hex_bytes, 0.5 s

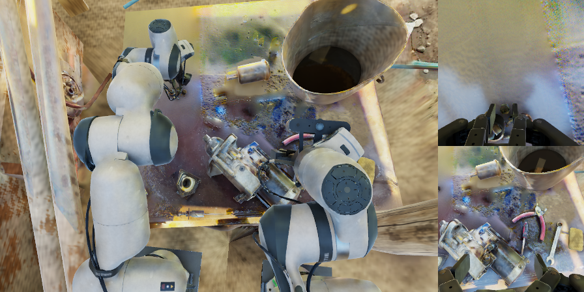R 180 750 231, 4 90 44, 100 0 -9, 89. L -204 1114 644, 0 100 -1, 97 0 -26, 28. Camera 1139, -3 95 32, 100 3 0

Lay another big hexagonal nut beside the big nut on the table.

8008008008008008000188117FA83C800800800B2F
